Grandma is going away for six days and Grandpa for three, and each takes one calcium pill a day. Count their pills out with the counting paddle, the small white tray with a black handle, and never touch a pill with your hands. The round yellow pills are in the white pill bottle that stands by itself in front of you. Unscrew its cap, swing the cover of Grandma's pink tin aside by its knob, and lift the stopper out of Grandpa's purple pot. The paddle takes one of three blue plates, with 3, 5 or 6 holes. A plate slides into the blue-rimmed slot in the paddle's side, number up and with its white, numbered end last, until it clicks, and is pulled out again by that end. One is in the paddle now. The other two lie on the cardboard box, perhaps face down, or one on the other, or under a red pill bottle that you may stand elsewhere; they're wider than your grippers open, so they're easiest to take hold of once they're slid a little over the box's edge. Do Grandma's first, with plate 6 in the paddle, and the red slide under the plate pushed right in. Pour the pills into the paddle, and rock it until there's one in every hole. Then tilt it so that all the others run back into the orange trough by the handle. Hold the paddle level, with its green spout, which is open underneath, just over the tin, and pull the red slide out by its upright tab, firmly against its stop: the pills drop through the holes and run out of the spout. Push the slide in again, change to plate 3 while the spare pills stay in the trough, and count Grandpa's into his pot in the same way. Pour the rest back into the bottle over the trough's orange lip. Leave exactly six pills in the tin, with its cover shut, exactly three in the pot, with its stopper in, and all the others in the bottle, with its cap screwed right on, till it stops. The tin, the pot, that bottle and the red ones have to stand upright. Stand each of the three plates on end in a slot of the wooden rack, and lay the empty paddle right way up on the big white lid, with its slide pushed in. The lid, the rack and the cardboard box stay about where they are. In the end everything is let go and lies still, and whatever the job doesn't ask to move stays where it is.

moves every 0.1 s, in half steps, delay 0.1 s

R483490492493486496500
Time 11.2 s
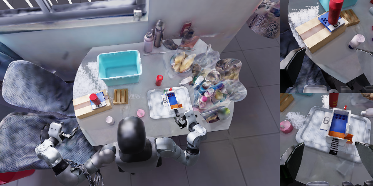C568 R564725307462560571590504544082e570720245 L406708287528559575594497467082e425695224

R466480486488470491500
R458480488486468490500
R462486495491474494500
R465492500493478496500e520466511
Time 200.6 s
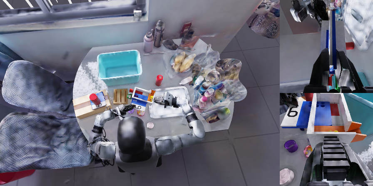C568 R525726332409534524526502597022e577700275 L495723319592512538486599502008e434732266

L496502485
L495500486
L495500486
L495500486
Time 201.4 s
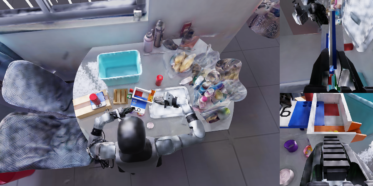C568 R525727332409534524526502596022e577700275 L494723316592512538486599502008e433733262

L494500484
L495500486
L495500486
L495500486
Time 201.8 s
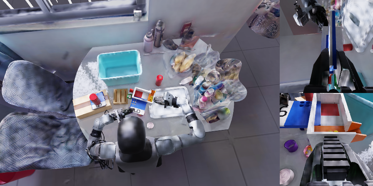C568 R525727332409534524526502596022e577700275 L494723314592512538486599502008e433733260

L495500486
L495500486
L495500486
L495500486
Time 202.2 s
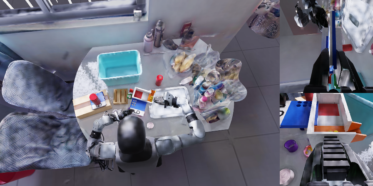C568 R525727332409534524526502597022e577700275 L493723312592512538486599502008e432733258

L495500486
L495500486
L495500486
L496500485
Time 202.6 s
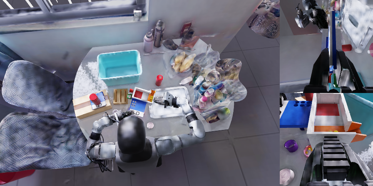C568 R525727332409534524526502597022e577700275 L493723310591512539486599502008e432732257

L496500485
L495500486
L497494487
L497494485
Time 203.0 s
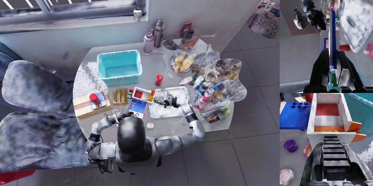C568 R525727332409534524526502597022e577700275 L492724309591514539484599501008e431732254

L496492483
L497492487
L498492491
L499492494
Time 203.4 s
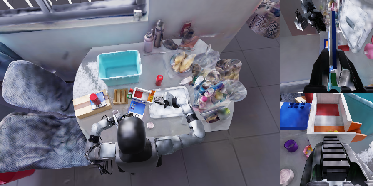C568 R525727332409534524526502597022e577700275 L491724307591514539484599501008e431732253

L499494494
L499494494
L501494496
L501494496
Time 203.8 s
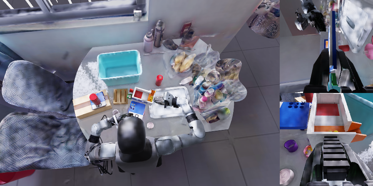C568 R525727332409534524526502596022e577700275 L491724307591514539484599502008e431732252

L501494496
L501494496
L501494496
L501494496
L501494496
L499496498
hold
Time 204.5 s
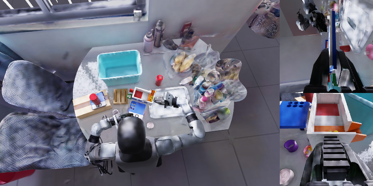C568 R525727332409534524526502596022e577700275 L491724306592513538485599502008e431732252

hold
hold
hold
R502498500500504500490 L491494496497500495492
R508498500500508500490 L481488493496500491492
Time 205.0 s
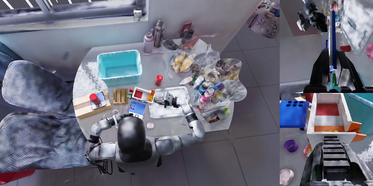C568 R526727332409535524526502596022e577700275 L491723306592512538486599502008e431732252

R510496500500510500490 L473482491495498486493
R508494500500510500490 L471480491495498486493
R508494502502510500490 L471478491495498486493
R508494500501512502490 L471478491495498486493
